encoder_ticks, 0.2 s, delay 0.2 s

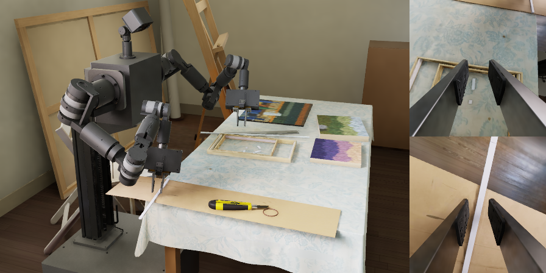R joints 151 -84 13 112 71 -127 -9, 245 -267 37, -2 -33 -94, -94 -33 13, 25. L joints -124 -62 112 -114 -70 97 28, 421 274 154, 14 -60 -79, -98 -21 0, 26. Camera 951 -1677 823, -32 88 -34, 94 34 0
3768,1087,2195,3321,2850,599,1941,25,634,1345,3327,750,1251,3151,2370,26

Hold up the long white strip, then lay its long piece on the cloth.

3790,1045,2133,3313,2860,597,2105,24,631,1346,3328,758,1248,3154,2376,25
